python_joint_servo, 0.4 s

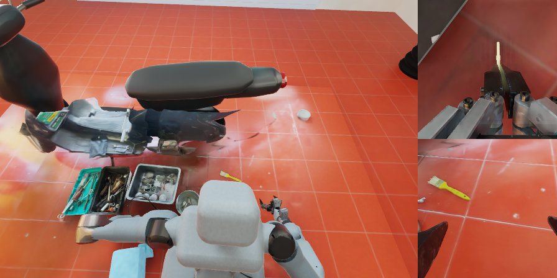R joints -120 49 42 113 33 -2 -8, 303 -334 233, 78 22 -58, 27 -96 0, 101. L joints 76 -16 33 -87 -31 -8 -5, 166 396 37, 37 -26 -89, -77 -62 -14, 3. Camera -81 41 1512, 54 4 -84, 7 -100 1
right.servo_j([-2.092, 0.862, 0.741, 1.975, 0.567, -0.042, -0.131])
right.gripper.move(0.101)
left.servo_j([1.331, -0.275, 0.582, -1.523, -0.533, -0.147, -0.093])
left.gripper.move(0.003)

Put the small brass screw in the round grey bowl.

left.servo_j([1.355, -0.181, 0.577, -1.635, -0.565, -0.142, -0.115])
left.gripper.move(0.000)
